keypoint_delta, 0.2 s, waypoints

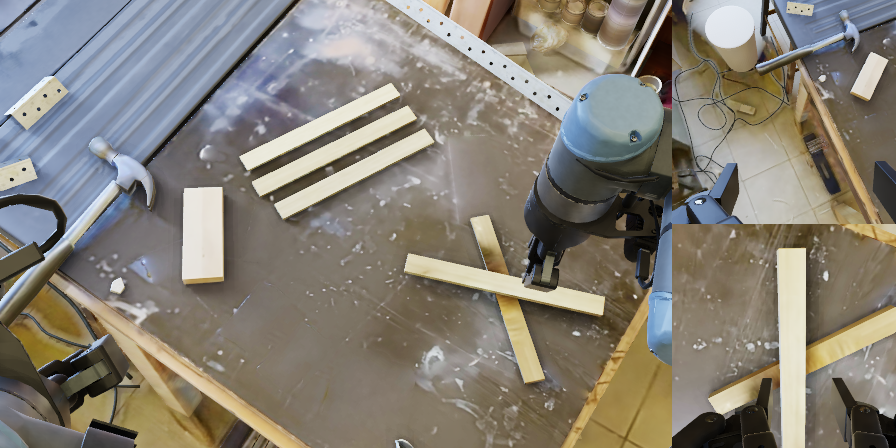R 235 899 403, 0 100 0, -25 0 -97, 42. L -223 592 158, -25 89 39, 83 0 55, 87. Camera 1008, 0 89 45, 100 0 0

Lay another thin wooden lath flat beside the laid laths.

R511547501500500496502500505
